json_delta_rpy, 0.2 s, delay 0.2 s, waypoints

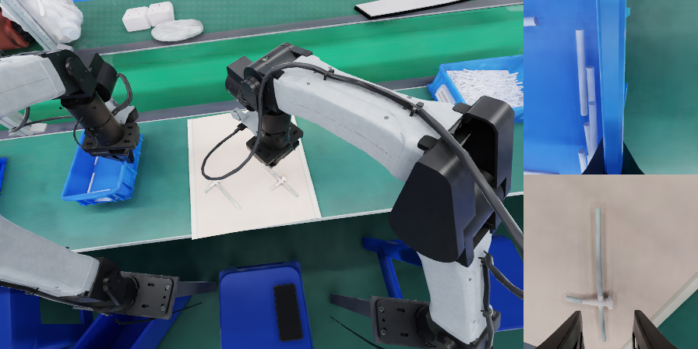R 306 10 75, 0 -1 -100, 74 -68 0, 33. L 291 365 66, -9 7 -99, 18 -98 -9, 4. Camera 49 -4 556, 41 8 -91, 9 -100 -5

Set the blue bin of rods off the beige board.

{"right": {"position": {"x": -1.6, "y": 0.1, "z": -1.9}, "rotation": {"roll": -0.3, "pitch": 0.5, "yaw": -0.1}, "grip": 0.32}, "left": {"position": {"x": 14.6, "y": 18.7, "z": -13.2}, "rotation": {"roll": 4.2, "pitch": -2.8, "yaw": 0.5}, "grip": 0.00}}
